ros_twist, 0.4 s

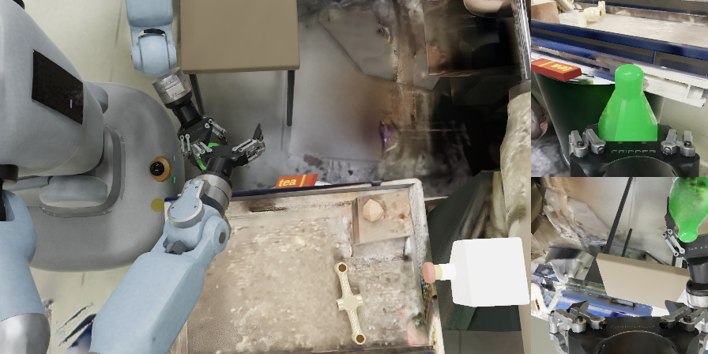R 374 -5 661, 22 78 -58, -96 6 -27, 103. L 310 -37 447, 39 -74 -54, -88 -47 0, 74. Camera 421 -296 1656, 1 18 -98, 100 -5 0

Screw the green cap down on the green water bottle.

right_twist: {linear: {x: -0.125, y: -0.014, z: -0.134}, angular: {x: -1.26, y: -0.13, z: 1.09}}
right_gripper: {position: 0.103}
left_twist: {linear: {x: 0.000, y: 0.000, z: 0.000}, angular: {x: 0.00, y: 0.00, z: 0.00}}
left_gripper: {position: 0.033}
